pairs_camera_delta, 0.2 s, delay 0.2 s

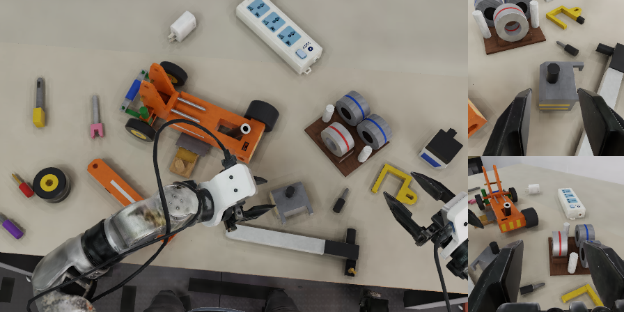R 243 47 802, -60 -67 44, 79 -58 19, 48. L 50 62 874, 82 -9 56, 31 90 -31, 38. Camera 935, 0 -32 -95

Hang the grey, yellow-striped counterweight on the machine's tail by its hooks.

R: position x=+0 y=+0 z=+0 grip=-1 | L: position x=+7 y=-2 z=+6 rotation rx=-0.1 ry=+0.2 rz=-0.2 grip=+1
